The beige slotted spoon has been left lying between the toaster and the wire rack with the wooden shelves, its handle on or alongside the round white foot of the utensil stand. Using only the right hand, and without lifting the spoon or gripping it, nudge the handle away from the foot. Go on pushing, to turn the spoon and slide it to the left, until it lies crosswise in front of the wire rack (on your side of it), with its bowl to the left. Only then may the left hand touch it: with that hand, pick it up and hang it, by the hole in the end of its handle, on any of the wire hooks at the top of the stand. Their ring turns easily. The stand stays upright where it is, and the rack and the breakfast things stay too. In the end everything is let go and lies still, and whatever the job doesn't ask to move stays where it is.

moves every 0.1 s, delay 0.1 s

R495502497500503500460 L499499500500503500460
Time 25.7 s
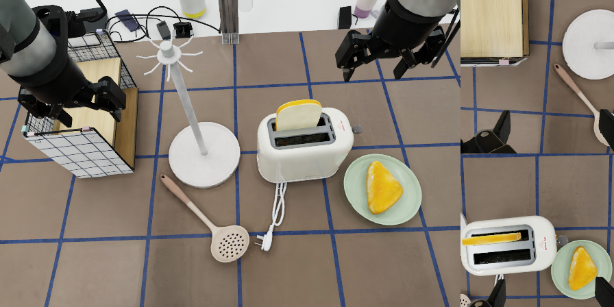C565 R553617342499600505600501501088 L428620325499600505600501509087

R490504494500507500460 L498498500500506500460
R486506491500510500460 L497496500500510500460
R484507490500511500490 L497495500500511500490
R482508489500512500460 L496494500500512500475
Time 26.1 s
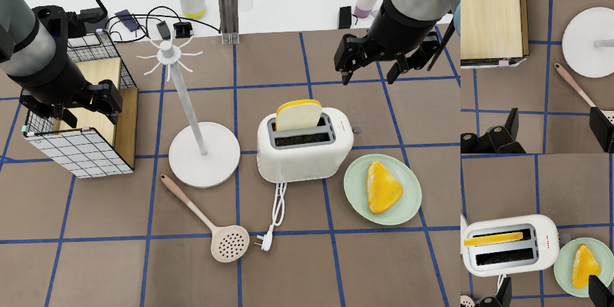C565 R552618341499600505600501497070 L427620325499600505600501505066

R481508489500512500460 L496494500500513500490
R481508488500513500460 L496494499500513500500
R480508488500513501460 L496494499500513500500
R480508488500514501460 L496494499500513500500
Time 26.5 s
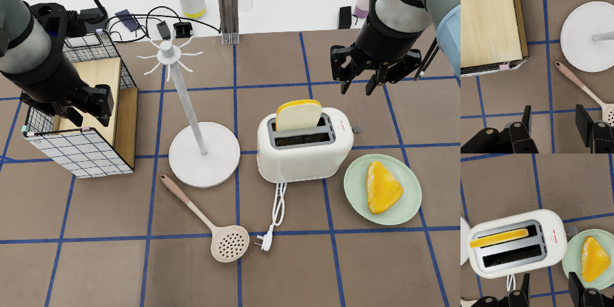C565 R547620338500600505599501485030 L426618324500600505600501493048

R485506491500510501471 L497495500500510500500
R485506491500510500485 L497495500500511501500
R485506490500511500492 L497495500500511501500
R483507489500512500495 L496494500500512501500
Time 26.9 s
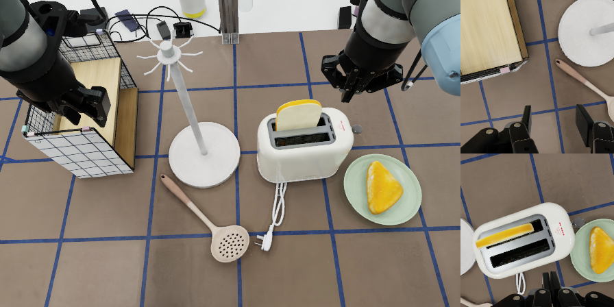C565 R543622335499600505597502476001 L426617324500600505599501483048

R482508488500513500500 L496494500500513501500
R481508488500513500500 L496494500499513500500
R485506491500510500500 L497496500499510500500
R485506491500510500500 L497496500499510500500
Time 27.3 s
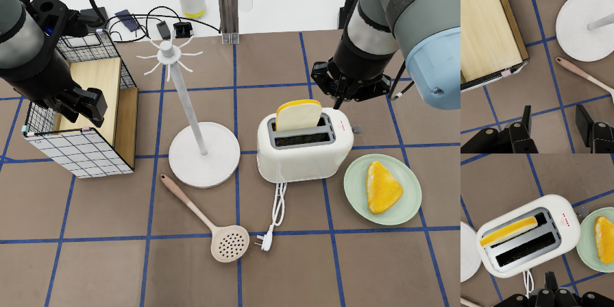C565 R538624332500600505594502466000 L425616324500600504596501473048

R484507491500510500500 L497496500500510500500
R483507490500512500500 L496495500500512500500
R481508489500513501500 L496495500500513500500
R481508488500513501500 L496494500500513500500
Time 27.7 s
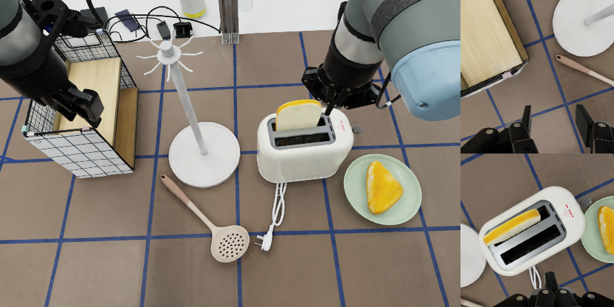C565 R535625331500600504591502459000 L424616324500600504594501466048

R485506490500510501500 L497495500500510500500
R485506490500510500500 L497495500500510500500
R484506490500510500500 L497495500500511500500
R483507489500512500500 L496495500500512500500
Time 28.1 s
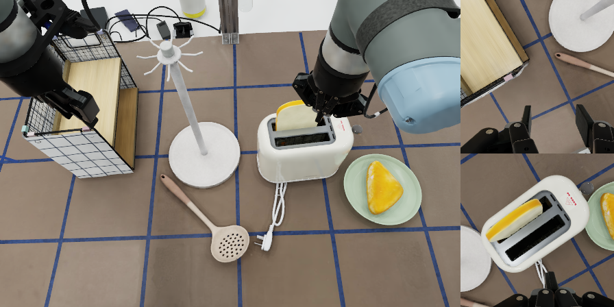C565 R531627328500600504587502451000 L423615324500600503590501457048

R482508489500513500500 L496494500500513500500
R481509488500513500500 L496494500500513500500
R485507491500510500500 L497495500500510500500
R485507491500510500500 L497495500500510501500
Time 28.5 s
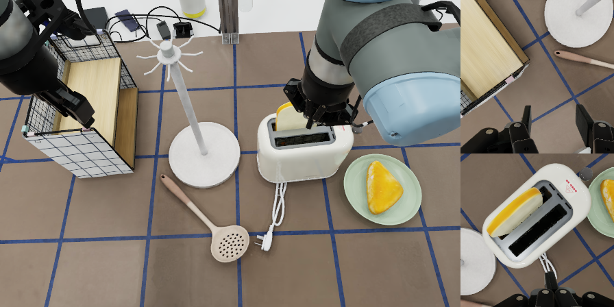C565 R526629325501600504581502441000 L422613324501600503585501447048

R484507491500510500500 L497495500500511501500
R483508490500512500500 L496495500500512501500
R481509489500513501500 L496494500500513500500
R481509488500513501500 L496494500500513500500
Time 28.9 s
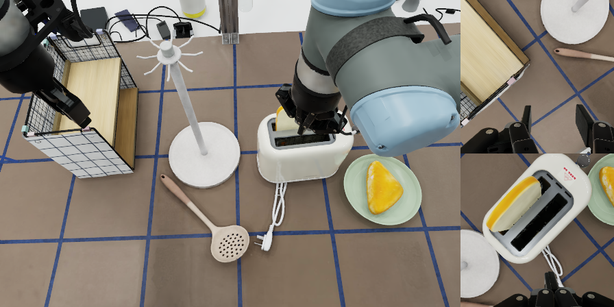C565 R523631323501600504575502434000 L422612324500600503580502439048

R485507491500510501500 L496495500500510500500
R485507491500510500500 L497495500500510500500
R484508491500510500500 L496495500500511500500
R483508490500512500500 L496495500500512500500
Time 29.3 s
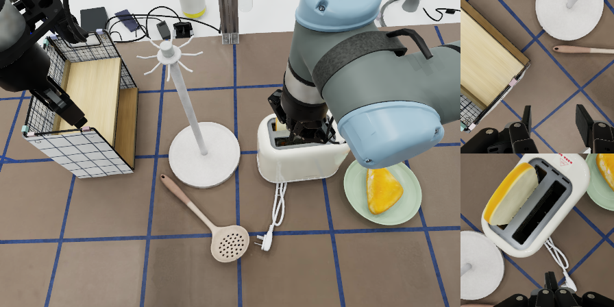C565 R519632321501600504569503428000 L421611323501600503574501432048

R481509489500513500500 L496494500499513500500
R481509488499513500500 L496494499499513500500
R485507491499510500500 L497495500500510500500
R485508491499510500500 L497496500500510500500
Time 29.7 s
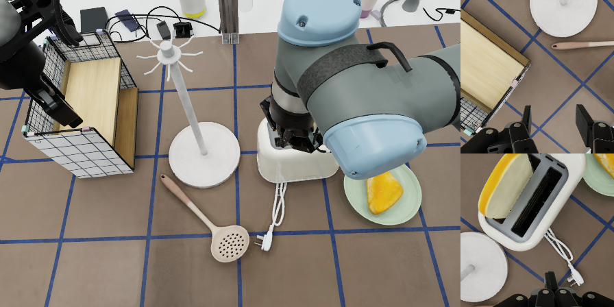C565 R515634318501600504562503422000 L420610323501600502567501426048

R485508491500511500500 L497496500500511501500
R483510490500512500500 L496495500500512501500
R482510489500513500500 L496494500500513501500
R481510489500513501500 L496494500500513500500
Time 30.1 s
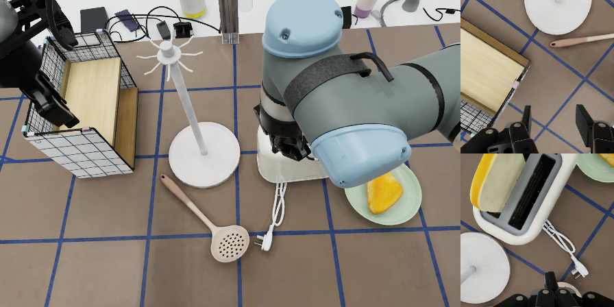C565 R511636316501600504554502416000 L419609323501600502559501419048

R481511489500513501500 L496494500500513500500
R481511489500514501500 L495494499500514500500
R481512489500514500500 L496494499500514500500
R480512489500514500500 L496494499500514500500
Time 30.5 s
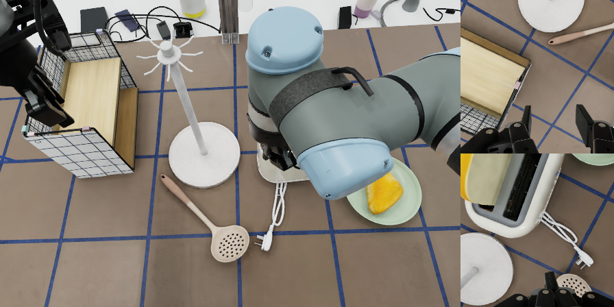C565 R506639313501600504544503410000 L418608323501600501550501413048

R482512490499513500500 L496494499500513500500
R482512491499513500500 L496493500500514500500
R482513491499514500500 L496493500500514501500
R482513491500514501500 L495493500500514501500
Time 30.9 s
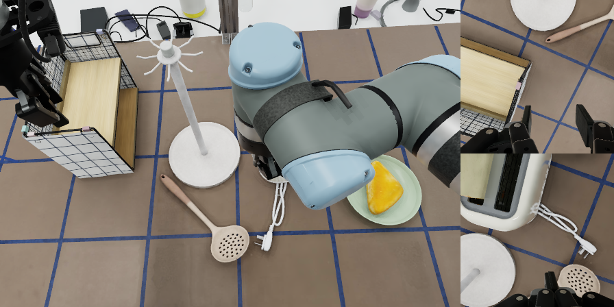C565 R502641311502600503533502406000 L417607323501600501539501408048

R481514491500515501500 L495493500500515501500
R483513492500513501500 L495494500499513501500
R483513492500513500500 L495494499499513500500
R483514492500514500500 L496494499499513500500
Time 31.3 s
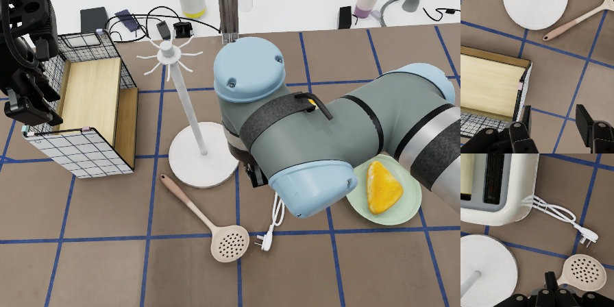C565 R498644309501600503522502402000 L416606323500600501528501404048

R483515492500514500500 L496494500500514500500
R483515492500515500500 L496494500500515500500
R485514493500513500500 L496495500500513500500
R485514493499513500500 L496495500500512500500
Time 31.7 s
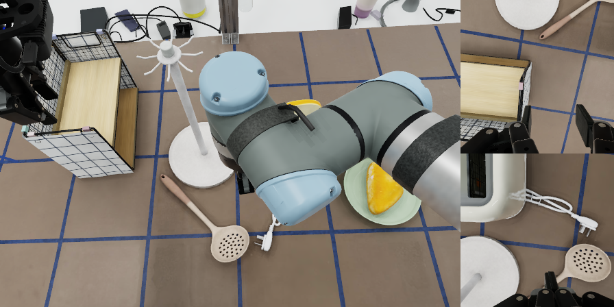C565 R493648307501600503510502401000 L415605322500600500517500401048

R485515494499513500500 L497495500500510500500
R484517494499514501500 L497495500500509500500
R484517494500515501500 L498495500500508500500
R485516495500513501500 L498496500500507500500
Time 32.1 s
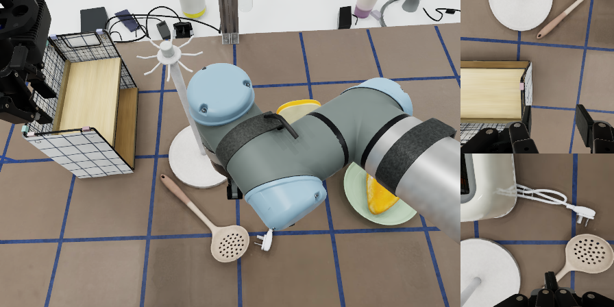C565 R490651306501600502499502400000 L415604322500600500509500400048

R486516495500513500500 L498497500500505500500
R486517495500513500500 L499498500
R486518496500514500500 L499498500
R485519496500515500500
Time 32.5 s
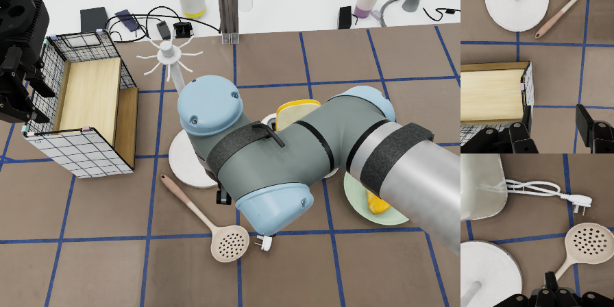C565 R486655304501600502488502401000 L414603322500600499505499400048

R487517497500513500500
R488518497499513500500
R488519497499513500500
R488520498499514501500
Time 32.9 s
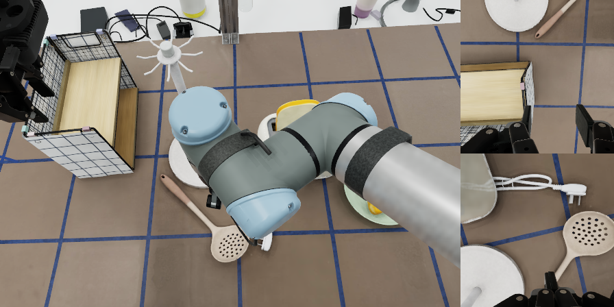C565 R483659304502600502477502403000 L414603322500600500504500400048

R487521498500514501500
R488519498500513501500
R489520499500513500500
R489521499500513500500
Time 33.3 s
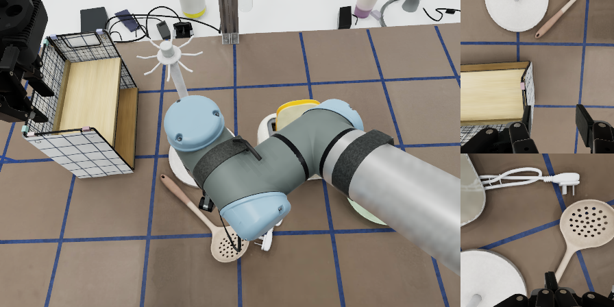C565 R481664303501600501466502406000 L414603322500600500504500400048

R489522500500514500500
R489522500500514500500
R490521500500513500500
R490521500499513501500
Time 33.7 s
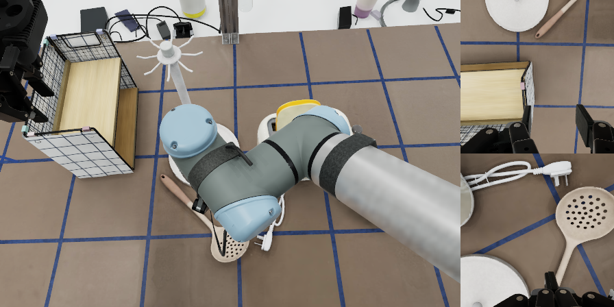C565 R478669303501600501455502410000 L414603322500600500504500400048

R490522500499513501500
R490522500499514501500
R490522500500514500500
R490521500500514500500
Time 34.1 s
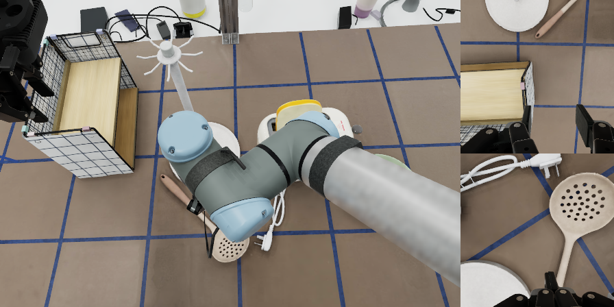C565 R476673303501600501447501415000 L414603322500600500504500400048

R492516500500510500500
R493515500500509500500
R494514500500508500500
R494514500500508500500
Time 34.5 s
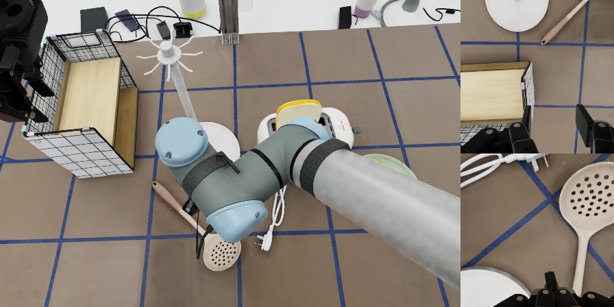C565 R474678304501600501438501421000 L414603322500600500504500400048

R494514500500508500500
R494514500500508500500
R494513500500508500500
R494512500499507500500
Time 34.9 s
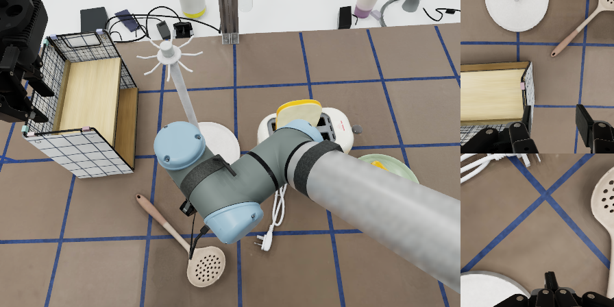C565 R472681304501600501433501425000 L414603322500600500504500400048

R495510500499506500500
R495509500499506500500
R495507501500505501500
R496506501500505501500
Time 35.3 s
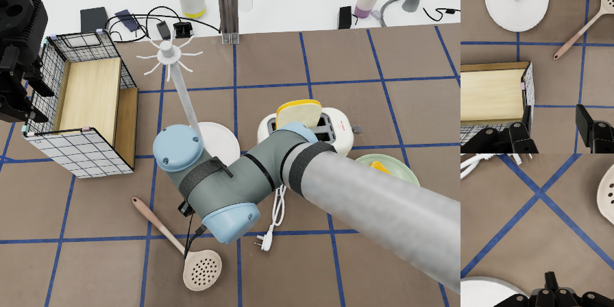C565 R471684303501600500430500429000 L414603322500600500504500400048

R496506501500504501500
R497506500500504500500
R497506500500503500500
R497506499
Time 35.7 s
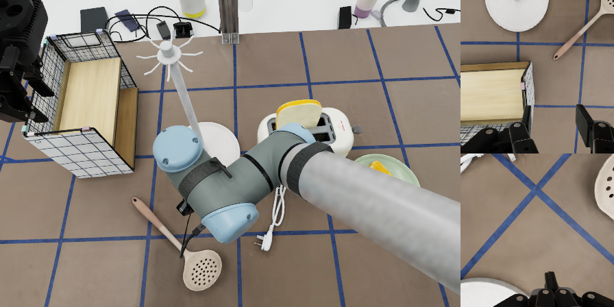C565 R471685304500600500427500432000 L414603322500600500504500400048

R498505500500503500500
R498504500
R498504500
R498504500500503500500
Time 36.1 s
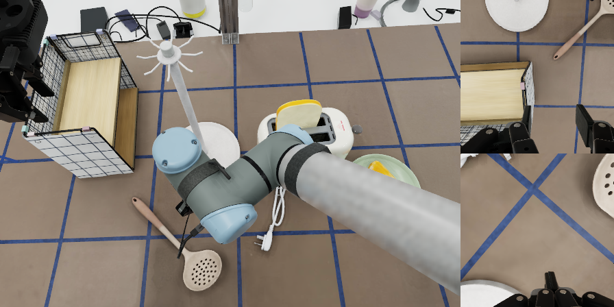C565 R470686304500600500426500433000 L414603322500600500504500400048

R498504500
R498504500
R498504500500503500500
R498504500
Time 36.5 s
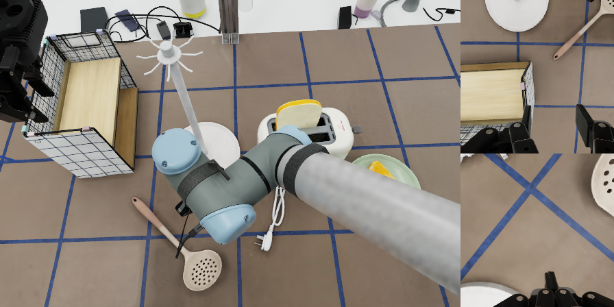C565 R470687304500600500424500434000 L414603322500600500504500400048

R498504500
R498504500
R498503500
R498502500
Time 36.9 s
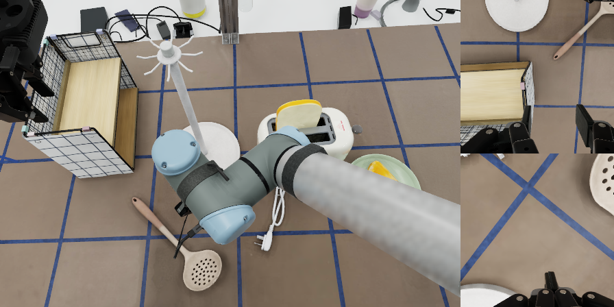C565 R469688304500600500423500436000 L414603322500600500504500400048

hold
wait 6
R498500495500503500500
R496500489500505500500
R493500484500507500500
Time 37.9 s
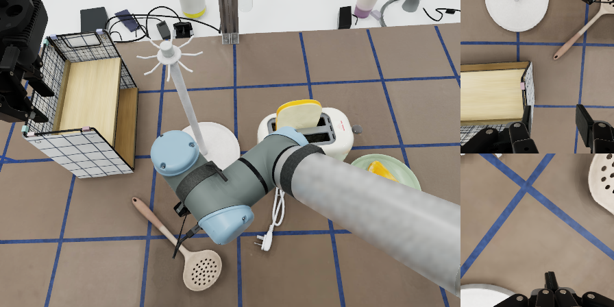C565 R468688303500600500423500437000 L414603322500600500504500400048

R492500480500508500500
R491499478500508500500
R493499482500507500500
R493499481500507500500
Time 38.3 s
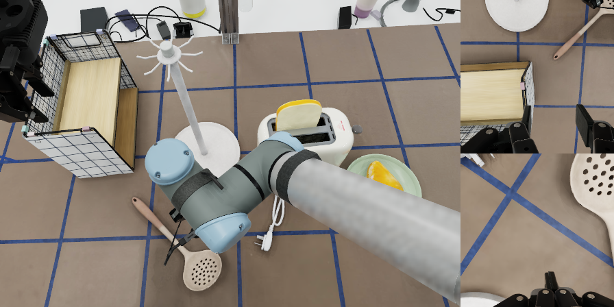C565 R466688299500600500419500442000 L414603322500600500504500400048

R493499481500507500500
R493500481500507500500
R493500481500507500500
R493500481500506500500
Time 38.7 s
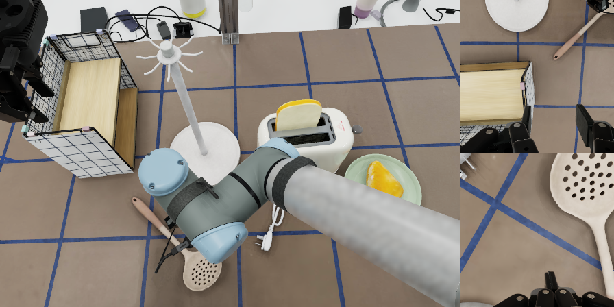C565 R465688295500600500416500446000 L414603322500600500504500400048

R493500483500506500500
R494499484500505500500
R495499485500505500500
R495499487500505500500
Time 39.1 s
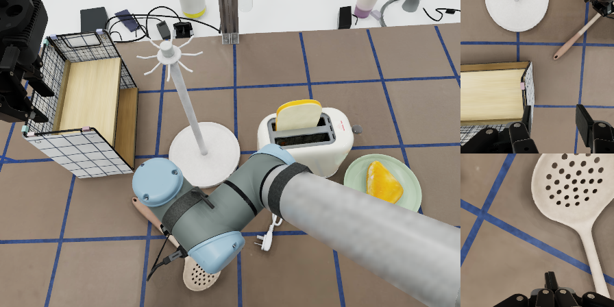C565 R463688291500600500413500450000 L414603322500600500504500400048

R496499488500504500500
R497500490500503500500
R497500491500503500500
R498500492
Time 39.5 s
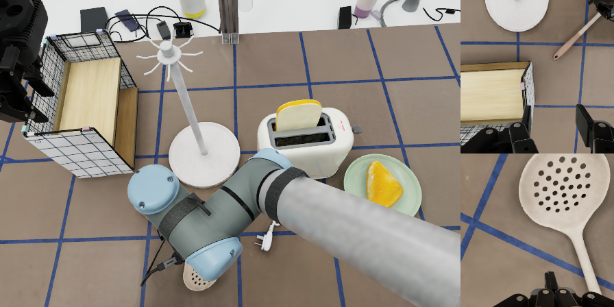C565 R462688288500600500411500454000 L414603322500600500504500400048

R498500492500503500500
R498499493
R498499493
R498499493500502500500
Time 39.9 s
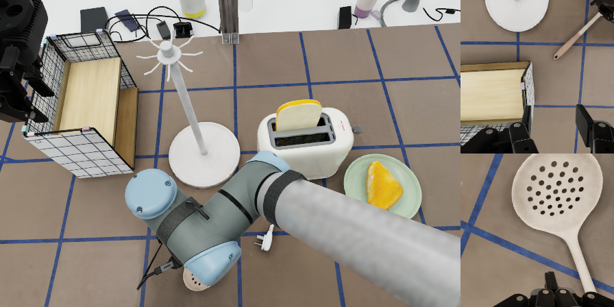C565 R461688287500600500411500455000 L414603322500600500504500400048

R498499494
R499500494500502500500
R499500495
R499500495
